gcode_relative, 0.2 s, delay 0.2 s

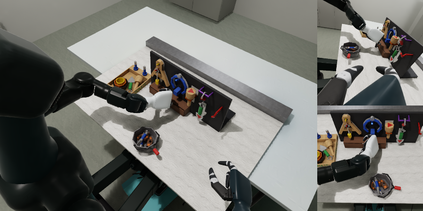R 379 -352 257, 30 89 -33, 94 -22 26, 25, tips -6 70 200, 0 112 197, -12 80 139, -35 88 135, -57 99 133. L 586 58 81, 50 49 -71, 69 -72 -1, 26, tips -16 84 185, -7 163 173, 5 111 123, 28 117 119, 51 127 115. Camera 28 -422 942, 47 43 -77, 67 -74 0

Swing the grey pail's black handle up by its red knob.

T1 G91 G1 X0.0 Y0.0 Z0.0 A0.0 B0.0 C0.0 S29.5
T1 M100 (thumb) 0.1 -0.9 0.2
T2 G91 G1 X-24.3 Y-17.7 Z5.0 A-5.2 B0.3 C-0.1 S35.9
T2 M100 (thumb) -0.1 -1.1 -0.4
